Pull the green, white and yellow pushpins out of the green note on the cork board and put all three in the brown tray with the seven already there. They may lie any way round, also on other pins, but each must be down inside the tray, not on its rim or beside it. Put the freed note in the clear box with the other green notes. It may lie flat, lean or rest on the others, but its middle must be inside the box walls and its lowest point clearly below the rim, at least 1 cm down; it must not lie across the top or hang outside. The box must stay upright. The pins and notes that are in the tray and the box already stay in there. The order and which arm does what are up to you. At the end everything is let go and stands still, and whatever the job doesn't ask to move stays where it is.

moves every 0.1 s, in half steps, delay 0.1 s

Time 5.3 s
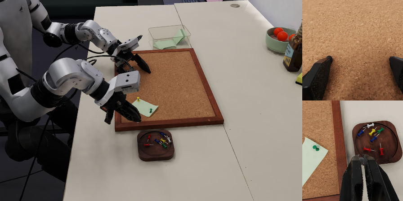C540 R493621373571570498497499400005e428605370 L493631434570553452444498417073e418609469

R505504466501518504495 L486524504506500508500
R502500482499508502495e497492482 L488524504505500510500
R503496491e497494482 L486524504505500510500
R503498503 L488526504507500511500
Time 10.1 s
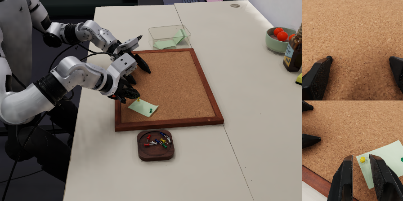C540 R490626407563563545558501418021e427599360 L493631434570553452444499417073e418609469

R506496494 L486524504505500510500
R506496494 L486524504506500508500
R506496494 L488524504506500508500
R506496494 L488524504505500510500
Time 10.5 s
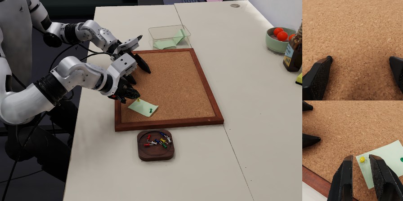C540 R490626407563563545558500418021e427599360 L493631434570553452444499417073e418609469

R505496497 L488524504505500510500
L488524504505500510500
L488526504506500508500
L488526504508500509500
R504508501 L488524504508500509500
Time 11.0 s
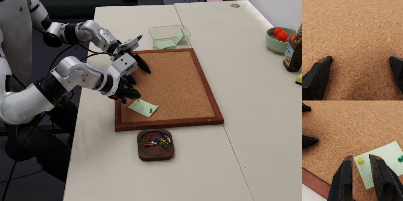C540 R490626406564562545557500418021e427599360 L493631434570553452444499417073e418609469

R507516504 L487526506507500511500
R506524506 L488524504505500510500
R504526506 L488524504505500510500
R503520503 L488524504505500510500
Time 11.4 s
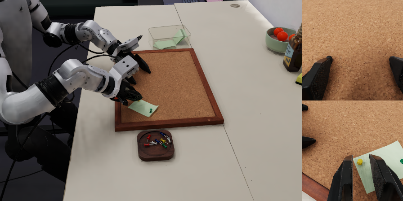C540 R491628407565562544557500418021e427600361 L493631434570553452444499417073e418609469

R499516502 L486526504507500511500
R497510501499498502479 L488526504508500509500
R497504501499498502479 L488524504508500509500
R499502502500500500490 L488524504505500510500
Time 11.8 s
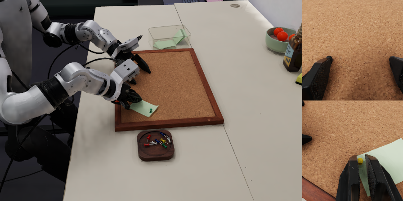C540 R492630407565562544557500418010e426600361 L493631434570553452444499417073e418609469

R500502500500500500495 L488524504505500510500
R499502502500500500495 L488524504505500510500
R499502502500500500495 L488526504507500511500
R499490502 L488526504508500509500
R499478502 L488526504506500508500
R497462503 L488524504506500508500
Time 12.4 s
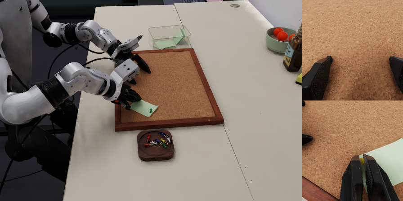C540 R492630407564562544557500418005e427600361 L493631434570553452444499417073e418609469

R499450502 L488524504505500510500
R499458491499504502495 L488524504507500511500
R498474480499508504495 L488524504507500511500
R501484446499528508495 L488526504505500510500
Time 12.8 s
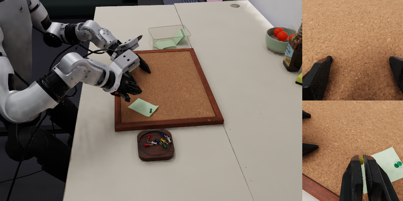C540 R492623406565562543555499417005e429599362 L493631434570553452444498417073e418609469

R504486417499544508495 L486526504506500508500
R504492387500560513495 L488524504506500508500
R504494373497568514495 L487524506505500510500
R505498371499570515495 L488524504507500511500
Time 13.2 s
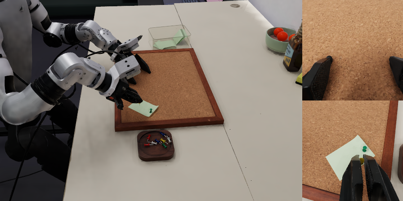C540 R493621390572566522529500404005e427600362 L493631434570553452444498417073e418609469

R502502374497566514495e500496494 L488526504507500511500
R502502399499552510495e499488483 L488524504508500509500
R502502425499540508495 L488524504506500508500
R501504460503524505495 L488524504506500508500
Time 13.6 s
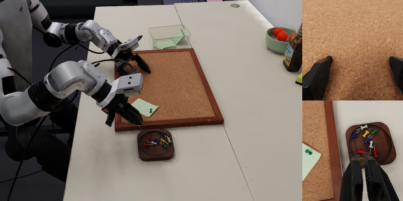C540 R494621369570571493492498400005e427601362 L493631434570553452444498417073e418609469

R501502477501514504495 L486524504505500510500
R502500494 L488524504505500510500
Re497492489 L488524504505500510500
R501500504e496492488 L486526504505500510500
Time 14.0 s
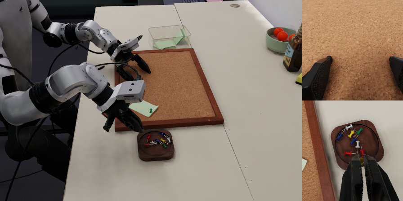C540 R494622365568572487482498402005e427600362 L493631434570553452444498417073e418609469

R498500506 L486526504508500509500
R497502508 L488524504508500509500
R498500506 L488524504505500510500
R499500504 L488524504505500510500
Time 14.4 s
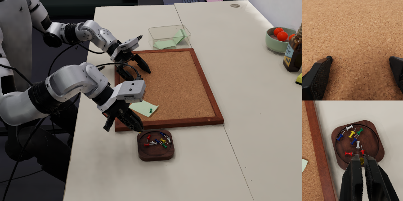C540 R494622365568572487482499402005e427599361 L493631434570553452444498417073e418609469

R499500504 L488524504505500510500
R499500504 L488526504508500509500
R499500504 L488526504508500509500
R499500504 L488524504506500508500
R499500504 L488524504505500510500
L488524504505500510500
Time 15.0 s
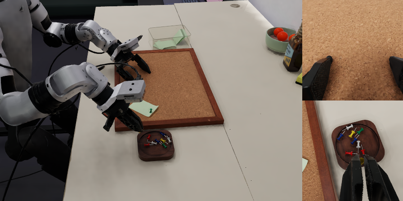C540 R494622365568573487483499402005e427599361 L493631434570553452444498417073e418609469

L487526506505500510500
L488526504507500511500
L488526504508500509500
R511504493500500500508 L487526506508500509500
R521506486 L488524504506500508500
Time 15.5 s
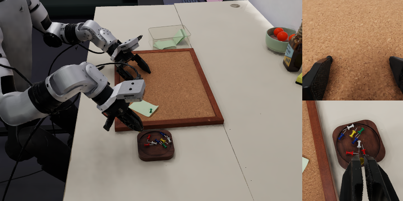C540 R494622365568573488483499401006e427599360 L493631434570553452444498417073e418609469

R534514473 L488524504505500510500
R540520467 L487524506505500510500
R533524471 L487526506505500510500
R525526477 L488526504508500509500
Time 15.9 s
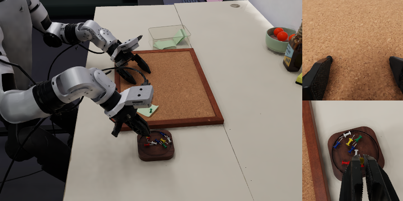C540 R499624362567573489484500401006e429596359 L493631434570553452444499417073e418609469

R513522485 L488526504508500509500
R508516490 L487526506507500511500
R504508493 L488524504505500510500
R504506495 L487524506505500510500
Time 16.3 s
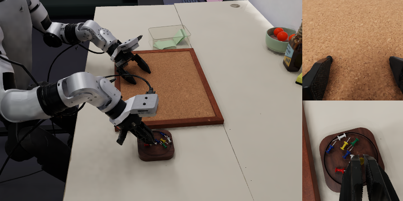C540 R501628360567573489483500401006e430596359 L493631434570553452444499417073e418609469

R504502495498502499516 L487524506506500508500
R502500494498502499516 L488526504508500509500
R503498497501500498511 L488526504508500509500
L487526506507498511500
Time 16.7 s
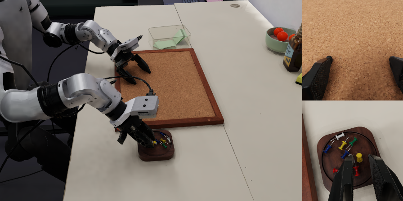C540 R501629360567573488483499401020e429596359 L493631434570553452444499417073e418609469

R501498496 L487524506505500510500
R502498494 L488524504505500510500
R502498494 L486524504505500510500
R504484495 L487526506508500509500
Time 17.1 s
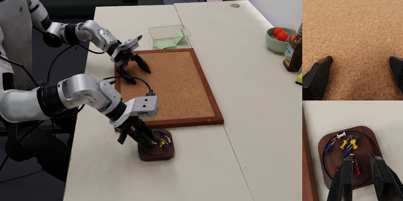C540 R501629361567573489484500401021e429596359 L493631434570553452444499417073e418609469

R504474495 L488526504507500511500
R501470509499494497500 L486526504507500511500
R501472523499488496500 L487526506505500510500
R499476561501468492500 L488524504506500508500
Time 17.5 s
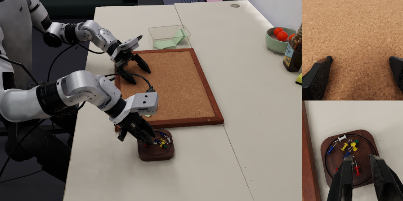C540 R501626361568573490486500401021e430595359 L493631434570553452444499417073e418609469

R497480592502452488500 L488524504506500508500
R493492618501438485500 L487524506506500508500
R491500628501434484500 L487524506505500510500
R496506608499442483500 L487524506507500511500
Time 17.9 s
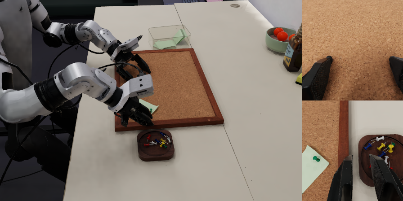C540 R500624375572569508510502400021e429595358 L493631434570553452444499417073e418609469

R497510592501452485500 L487526506507500511500
R499510554499470489500 L488526504508500509500
R503506530498484493500 L487524506506500508500
R504498512500494494500 L487524506506500508500
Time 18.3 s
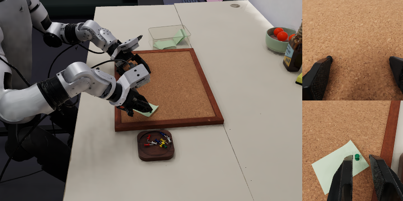C540 R499626392570564531539501408021e428596358 L493631434570553452444499417073e418609469

R505496504 L487524506505500510500
R506494500 L487524506507498511500
R506496500 L487526506507500511500
R506496500 L488526504507500511500
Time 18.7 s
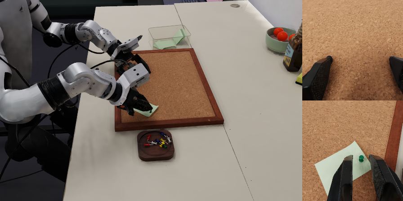C540 R499626393570563533542501409021e428596358 L493631434570553452444499417073e418609469

R505496497 L488526504506500508500
R505496497 L487524506506500508500
R505496497 L487524506506500508500
R505496497 L487524506507500511500
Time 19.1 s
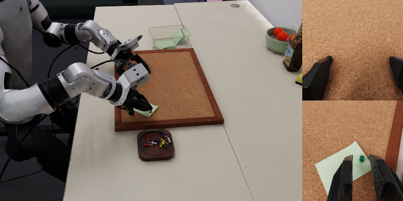C540 R499626394570563533542501409021e428596358 L493631434570553452444499417073e418609469

R505496497 L487524506507500511500
R505494497 L487526506507500511500
R505494497 L487524506506500508500
R505496497 L487524506506500508500
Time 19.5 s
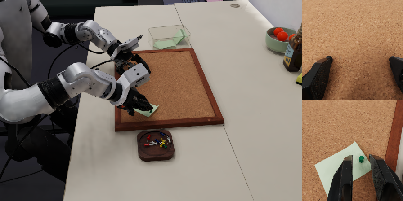C540 R499626393571563533542500409021e428596358 L493631434570553452444499417073e418609469

R504498499 L487524506506500508500
R503498499 L489524507507500511500
R503496499 L487524506507500511500
R503496499 L487526506507500511500
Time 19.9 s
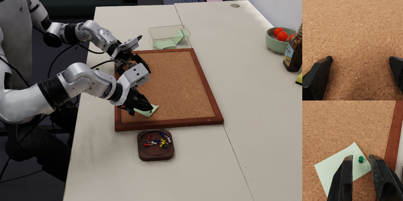C540 R499626393571563533542500409021e428596358 L493631434570553452444499417073e418609469

R503498499 L487524506506498508500
R503498499 L487524506506498508500
L487524506506500508500
R503498499 L488526504505500510500
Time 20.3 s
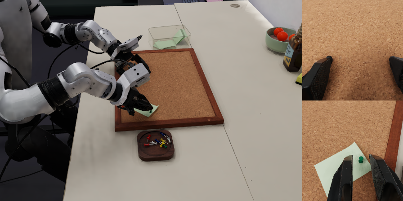C540 R499626393571562533542500409021e428596358 L493631434570553452444499417073e418609469

R503498499 L488526504505500510500
L488526504508500509500
L488526504507500511500
R506508500 L488524504507500511500
R509516503 L488524504505500510500
R509524503 L488524504506500508500
R507526504 L488524504506500508500
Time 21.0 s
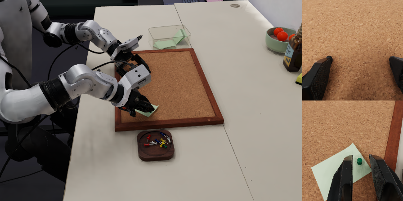C540 R500627393571562532541500409021e429596359 L493631434570553452444498417073e418609469

R503520503 L488526504506500508500
R501516503 L488524504506500508500
R499508502497498501478 L487524506506500508500
R497506501499498502478 L487524506507500511500
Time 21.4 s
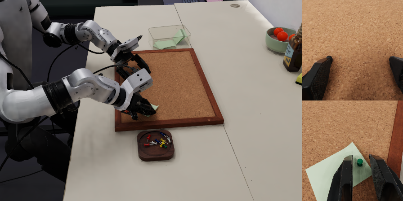C540 R501630394572562532541500409021e429597360 L493631434570553452444498417073e418609469

R497504501499498502490 L487524506507500511500
R497506501499500502495 L489526507507500511500
R497506501499500502495 L487524506506500508500
R497506501499500502495 L487524506506500508500
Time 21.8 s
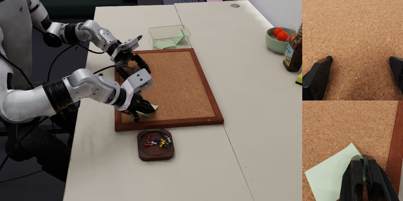C540 R502630394572562533541500409005e429597360 L493631434570553452444498417073e418609469

R496494501 L489524507506498508500
R496482501 L489524507508500509500
R495464503 L487524506507500511500
R499450502 L487526506508500509500
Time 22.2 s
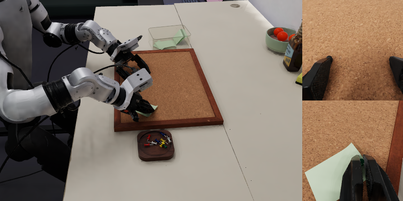C540 R501630393571563532541500409005e429597360 L493631434569553451443498418073e418609469

R500450494503504499495 L489526507508498509500
R494470481501512503495 L489524507506498508500
R483482448499532508495 L491524510506498508500
R478486421498548512495 L489524507508498509500
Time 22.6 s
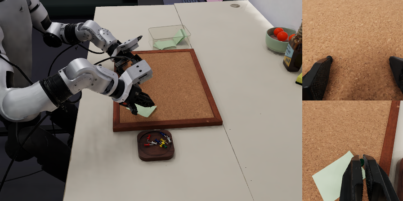C540 R501623392572563530539500408005e430595359 L493631434569553451443498418073e418609469

R471490404499560516495 L489526507507498511500
R469492397501564517495 L489526507508498509500
R471498408501556515495 L489526507508498509500
R475500422501546511495 L489524507506498508500
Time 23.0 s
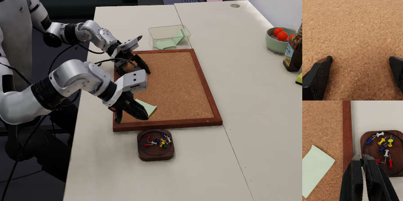C540 R497622374572569501501500400005e428598360 L493631434569553451443498418073e418609469

R483502450499528508495 L489524507506498508500
R487502475501516504495 L489524507508498509500
R494502492 L489526507507498511500
R496502501 L489526507507498511500
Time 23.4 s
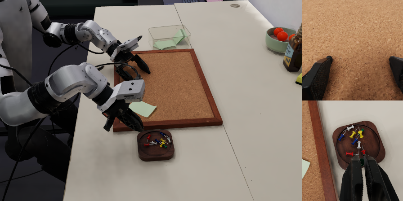C540 R494622365568572487483499402005e427600361 L493631434569553451443498418073e418609469

R497502503 L489526507508498509500
R498502506 L489526507506498508500
R498502506 L489524507506498508500
R498500506 L489526507508498509500
R498500506 L489526507507498511500
